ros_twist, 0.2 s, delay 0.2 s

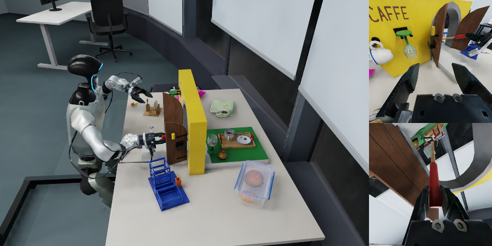R 366 -140 164, 100 5 3, -6 86 50, 18. L 264 166 194, 80 -53 -27, -55 -83 0, 64. Camera 367 -1108 909, 6 82 -57, 100 -8 0

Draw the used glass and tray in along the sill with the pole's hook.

right_twist: {linear: {x: -0.097, y: -0.009, z: 0.017}, angular: {x: 0.06, y: 0.10, z: 0.40}}
right_gripper: {position: 0.000}
left_twist: {linear: {x: 0.000, y: 0.000, z: 0.000}, angular: {x: 0.00, y: 0.00, z: 0.00}}
left_gripper: {position: 0.066}
